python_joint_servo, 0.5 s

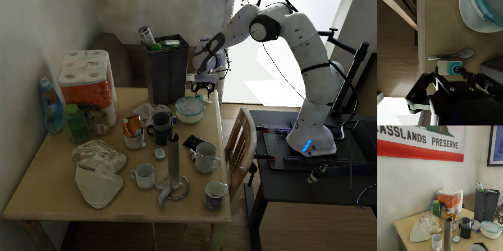R joints -32 42 -9 -106 18 142 30, 473 -393 16, 0 11 -99, 100 8 1, 69. Camera 529 982 1000, 1 -75 -66, -100 -3 2
arm.servo_j([-0.558, 0.738, -0.163, -1.844, 0.320, 2.482, 0.526])
arm.gripper.move(0.069)

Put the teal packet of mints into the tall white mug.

arm.servo_j([-0.604, 0.724, -0.153, -1.849, 0.237, 2.466, 0.271])
arm.gripper.move(0.028)
